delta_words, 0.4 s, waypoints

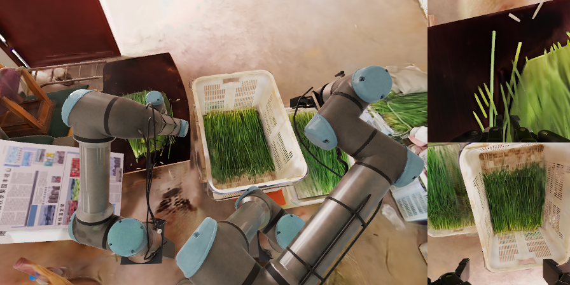R 323 642 481, -4 88 47, -100 -3 -3, 88. L -255 1176 685, 0 100 0, -100 0 0, 13. Camera 1248, 2 88 47, 100 -2 0

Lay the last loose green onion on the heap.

L right 21 down 63 near 14 cw 1 open 1
